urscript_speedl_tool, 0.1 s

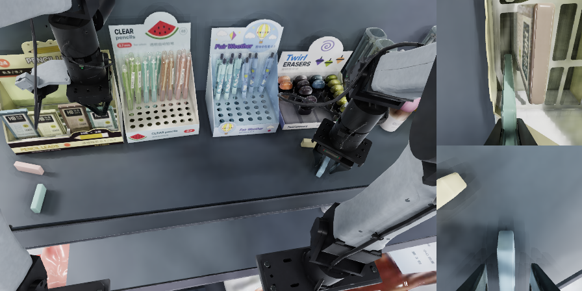R 279 542 347, -2 100 -2, 84 1 -54, 31. L -187 457 395, -1 100 1, -21 -1 98, 9. Camera 554, 7 82 57, 100 -9 0

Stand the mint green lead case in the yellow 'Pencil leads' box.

speedl(in_tool([0.000, 0.000, 0.000, 0.00, 0.00, 0.00]), a=5) # right
rq_move(176) # right
speedl(in_tool([0.000, 0.000, 0.000, 0.00, 0.00, 0.00]), a=5) # left
rq_move(255) # left
